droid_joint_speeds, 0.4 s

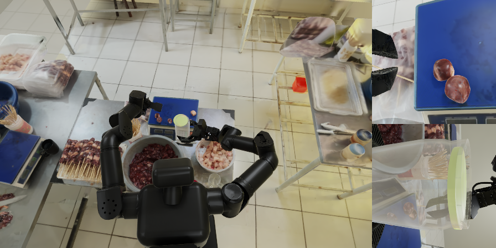R joints 99 -129 -64 -95 -71 -20 16, 502 -21 199, 35 89 -29, 93 -36 0, 90. L joints -105 9 -149 -50 47 9 -41, 690 196 150, 34 5 -94, -91 27 -32, 16. Camera -180 -44 1427, 51 -2 -86, -6 -100 -1

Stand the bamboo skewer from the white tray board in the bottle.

[0.00, 0.00, 0.00, 0.00, 0.00, 0.00, 0.00, 0.48, -0.01, -0.01, -0.02, -0.01, 0.03, 0.00, 0.01, 0.82]
